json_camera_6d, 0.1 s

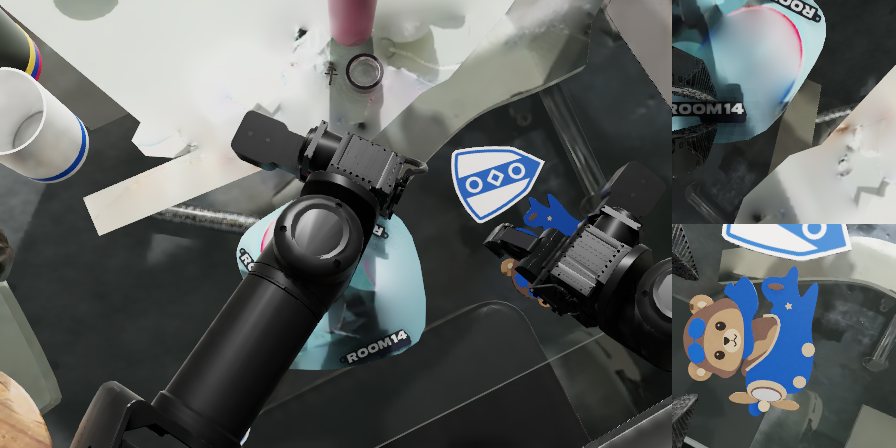R 246 72 974, 1 15 99, 77 63 -10, 95. L 17 -14 958, -1 15 99, 42 -90 14, 20. Camera 981, 0 -16 -99
{"right": {"position": [0.246, 0.072, 0.974], "rotation": [0.639, -0.761, 0.111, 0.769, 0.631, -0.099], "gripper": 0.095}, "left": {"position": [0.017, -0.014, 0.958], "rotation": [-0.909, -0.412, 0.058, 0.416, -0.898, 0.142], "gripper": 0.020}}

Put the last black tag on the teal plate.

{"right": {"position": [0.245, 0.072, 0.974], "rotation": [0.639, -0.761, 0.111, 0.769, 0.631, -0.099], "gripper": 0.095}, "left": {"position": [0.024, -0.020, 0.959], "rotation": [-0.910, -0.410, 0.058, 0.414, -0.899, 0.139], "gripper": 0.013}}
